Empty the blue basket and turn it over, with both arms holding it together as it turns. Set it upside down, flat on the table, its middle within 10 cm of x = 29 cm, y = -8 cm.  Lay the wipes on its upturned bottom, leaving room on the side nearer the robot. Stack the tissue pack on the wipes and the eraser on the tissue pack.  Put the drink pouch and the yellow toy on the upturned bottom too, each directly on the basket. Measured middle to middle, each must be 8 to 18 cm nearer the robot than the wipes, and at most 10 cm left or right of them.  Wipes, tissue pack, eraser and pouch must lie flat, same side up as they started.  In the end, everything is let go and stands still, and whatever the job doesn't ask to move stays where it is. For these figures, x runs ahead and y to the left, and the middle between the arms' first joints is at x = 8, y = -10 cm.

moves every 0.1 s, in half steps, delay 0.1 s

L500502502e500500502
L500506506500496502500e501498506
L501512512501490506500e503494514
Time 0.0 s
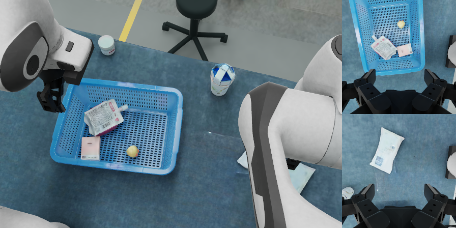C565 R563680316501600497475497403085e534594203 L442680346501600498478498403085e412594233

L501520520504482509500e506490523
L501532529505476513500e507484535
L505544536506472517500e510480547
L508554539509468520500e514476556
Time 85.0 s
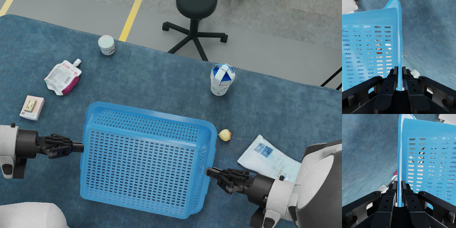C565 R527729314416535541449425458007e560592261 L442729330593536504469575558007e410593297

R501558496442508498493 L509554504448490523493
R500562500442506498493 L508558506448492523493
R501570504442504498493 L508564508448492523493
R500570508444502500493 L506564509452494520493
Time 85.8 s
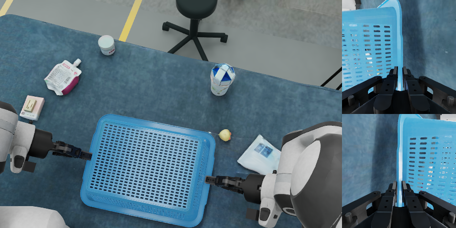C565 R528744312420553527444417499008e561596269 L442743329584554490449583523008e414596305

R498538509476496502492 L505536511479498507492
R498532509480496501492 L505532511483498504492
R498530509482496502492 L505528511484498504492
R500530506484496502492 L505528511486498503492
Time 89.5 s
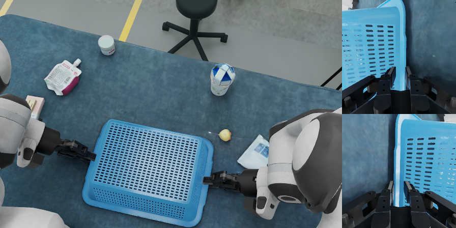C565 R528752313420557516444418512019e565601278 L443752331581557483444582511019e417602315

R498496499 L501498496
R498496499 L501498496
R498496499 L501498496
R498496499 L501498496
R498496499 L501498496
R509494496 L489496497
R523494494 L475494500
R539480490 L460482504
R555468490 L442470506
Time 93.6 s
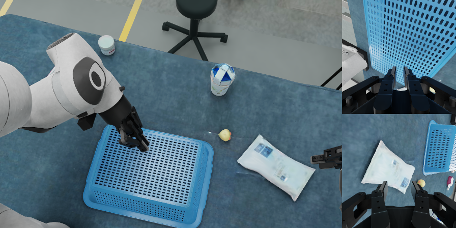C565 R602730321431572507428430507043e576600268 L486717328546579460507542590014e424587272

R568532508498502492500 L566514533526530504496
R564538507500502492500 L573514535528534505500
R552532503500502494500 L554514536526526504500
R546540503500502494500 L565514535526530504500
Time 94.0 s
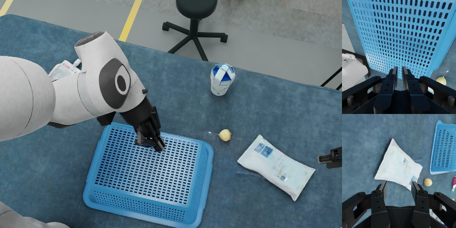C565 R607734322432573505427432508043e579603270 L497717328539583460522534591010e428587275

R540548502502502493500 L573514535530536505500
R535540501502502493500 L556514535526528504500
R533530502504502493500 L569512536528530503500
R532518504505500495500 L577512536530536503500
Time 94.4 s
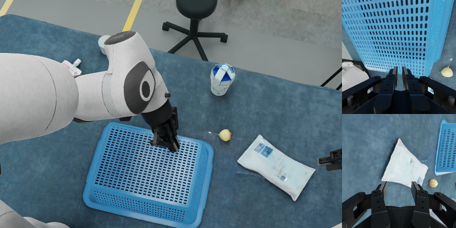C565 R608739322432573504427432509043e581606273 L506718327532586461536527589010e432588278

R532510504507500494500 L561512538525528502500
R530506505507500494500 L575510537527530501500
R530504505507500494500 L582512537529534501500
R528506503507500494500 L567510537525528502500
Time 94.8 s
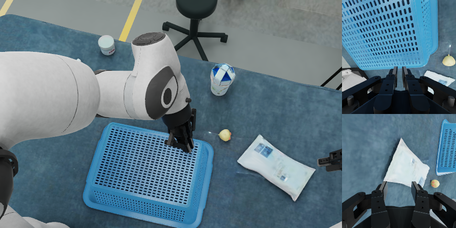C565 R609740322432573504427432510043e582607273 L515719328524590465551519584010e436589281

R528506503507500494500 L579510536527530501495
R528506503507500494500 L588510538529534501495
R528506503507500494500 L571508538525526500500
R528506503507500494500 L584506537526530498500
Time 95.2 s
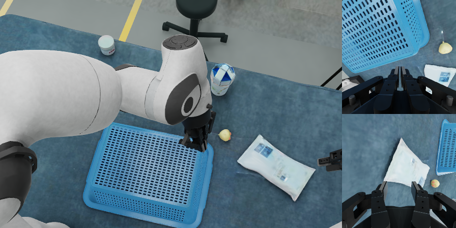C565 R609740322432574504427432509043e582607273 L524719328517594469565513575005e441591284

R525506502505502495500 L592508537529534499500
R518504499 L577506536524526498500
R510504499 L589504533526528498495
R502502501 L597506533528532497495
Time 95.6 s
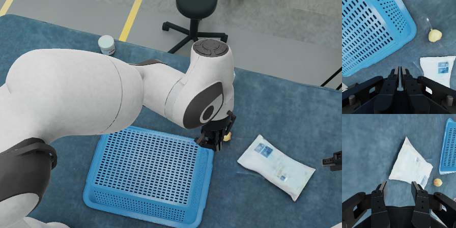C565 R612740322434575506426434508043e583607273 L533720328512596475577507564003e446593287

R501502504 L581504533524524496500
R501502504 L593504532526528496500
R501502504 L595504532526530496500
R501502504 L583502533524524496500
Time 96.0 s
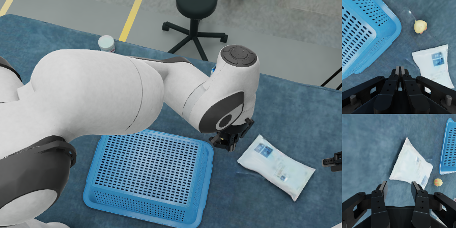C565 R612740322434575506426434508043e583607273 L542721329507598483587503550001e451596289

R501502504 L584502530523526494499
L578504530523524494499
L576502530523524494499
L563500527519518493499
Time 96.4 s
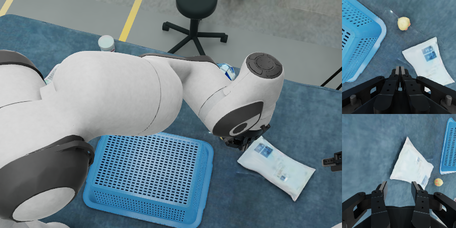C565 R612740322434575506425434508043e583607273 L550722330504599490593500537001e456598291

L558502527515516494499
L552502528513514495499e522520521
L549502529513514495499
L548502527511514495499
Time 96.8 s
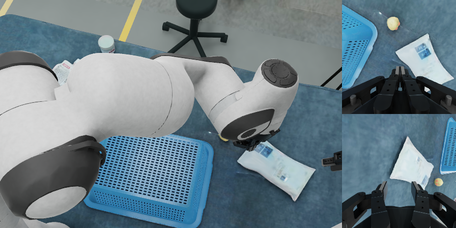C565 R612740322434575506425434508043e583607273 L555723330503600493596499529001e459600292

L546500528511514495499
L544498526511514495499
L544498526509514496499
L537496524507510496499
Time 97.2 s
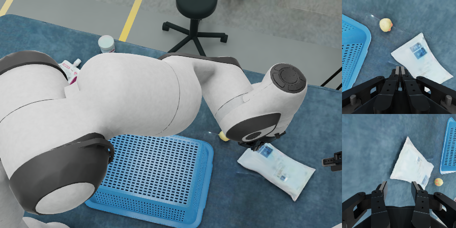C565 R612740322434575506425434508043e583607273 L558724331503600496597498523001e461602294

L532494521507506496499
L526494520505504497499
L523492519505502497499
L521492519505502497499
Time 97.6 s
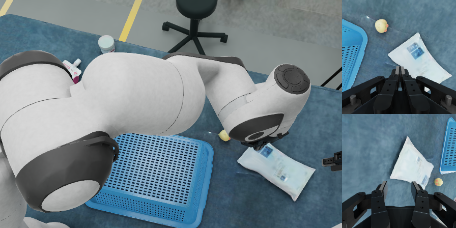C565 R612740322434575506425434508043e583607273 L559725331503600496598498521001e462603294

L521490517505502497499
L519490518505502497499
L519490518505502497499
L519490518505502497499
L519490518505502497499
L519490518505502497499
L518492516505502497499
L513496511
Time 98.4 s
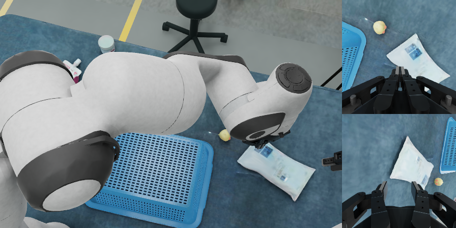C565 R612740322434575506425434508043e583607273 L561723332504600498598497520001e462603295

L508500506
L505502503
L503502503
L502502501
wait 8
R498514499502500510500 L504530501502506501499
R498528499503500520500 L504560501503514503499
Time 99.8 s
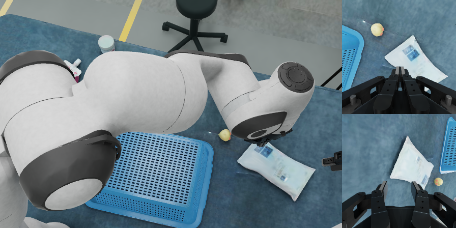C565 R612740323434575507426434508043e584608273 L561724333504600499598497519001e464604296

R491538498502498522500 L506588500501518506499
R490546501502498522500 L506604500501520506499
R488544503501498518500 L509604504500520506499
R483534506501498514500 L508602506500516502499
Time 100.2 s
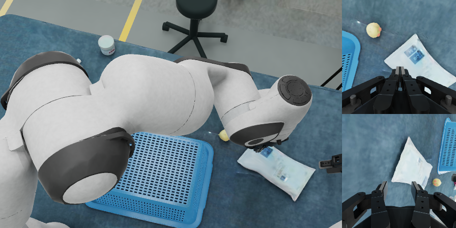C565 R611746322428569507432427507043e588612275 L561737332500600500599500511001e468609298

R479526507501498510500 L508598508500510500499
R484512508501500506500 L507570511500506500499
R487506505 L507552511
R491502504 L507536511
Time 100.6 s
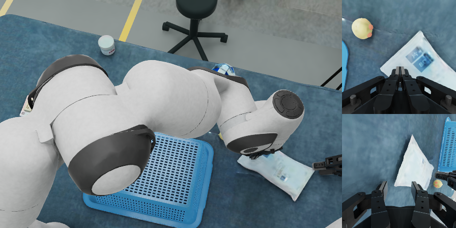C565 R608750323425566507434425507043e590615277 L561750332499600499600501508001e473616302

R494502501 L507524511
R494502501 L506518509
R496502499 L504514507
R496502499 L504512507
